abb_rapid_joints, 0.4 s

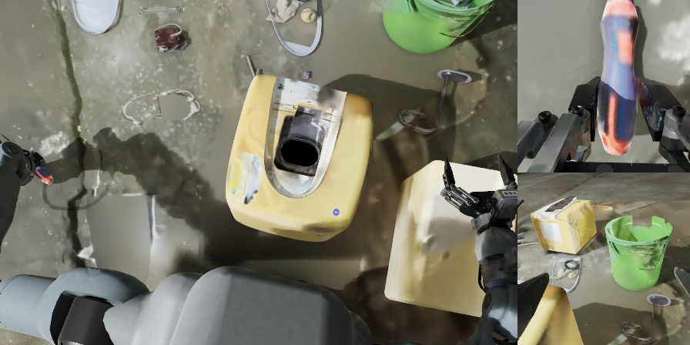R joints -100 62 71 133 41 -32 -25, 420 -330 525, 93 27 -26, 28 -96 -3, 101. L joints 75 -31 -20 -56 -112 31 -29, 257 710 55, 12 20 -97, 87 -49 0, 31. Camera 104 17 1443, 20 5 -98, 23 -97 0
T_ROB_R: MoveAbsJ [-99.7,61.8,70.8,133.4,41.0,-32.0,-25.0], vmax, fine, tool0;
T_ROB_R: g_MoveTo 101.4;
T_ROB_L: MoveAbsJ [75.0,-30.9,-19.7,-56.2,-111.7,31.4,-29.5], vmax, fine, tool0;
T_ROB_L: g_MoveTo 30.9;

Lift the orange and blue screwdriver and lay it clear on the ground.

T_ROB_L: MoveAbsJ [73.1,-31.4,-18.7,-53.6,-110.4,32.5,-27.5], vmax, fine, tool0;
T_ROB_L: g_MoveTo 0.0;
